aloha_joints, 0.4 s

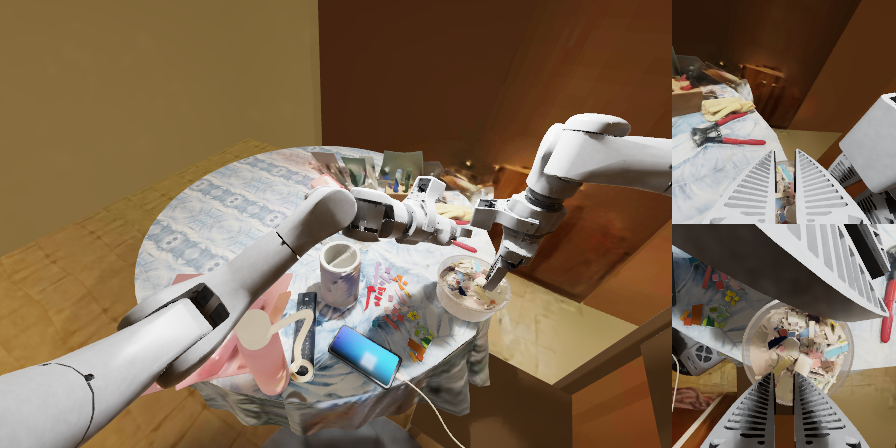R joints 25 -73 -84 -117 14 -76 68, 448 -348 120, 0 0 -100, 84 -54 0, 24. L joints 15 9 48 -96 -67 50 18, 540 -290 195, 39 -78 -49, -71 -59 38, 24. Base. Camera 56 24 647, 75 -1 -66, -1 -100 1
[0.256, 0.154, 0.833, -1.672, -1.170, 0.877, 0.306, 0.20, 0.436, -1.272, -1.465, -2.050, 0.240, -1.331, 1.185, 0.20, 0.000, 0.000, 0.000]

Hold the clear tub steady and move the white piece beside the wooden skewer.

[0.133, 0.148, 1.034, -1.588, -1.089, 0.862, 0.316, 0.20, 0.436, -1.272, -1.465, -2.050, 0.240, -1.331, 1.185, 0.19, 0.000, 0.000, 0.000]
